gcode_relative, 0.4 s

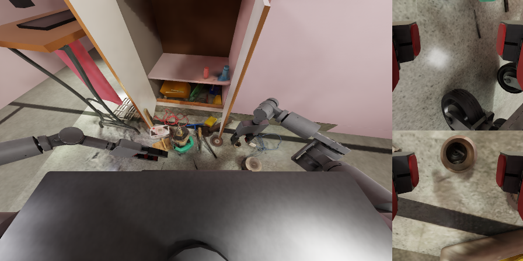R 565 -363 97, 6 1 -100, -13 99 0, 106. L 401 259 169, 5 -68 -73, -6 -73 68, 106. Base. Camera 139 1 931, 54 0 -84, 0 -100 0

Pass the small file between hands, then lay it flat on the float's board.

T1 G91 G1 X-18.7 Y40.0 Z8.8 A4.4 B2.1 C1.6 S106.0
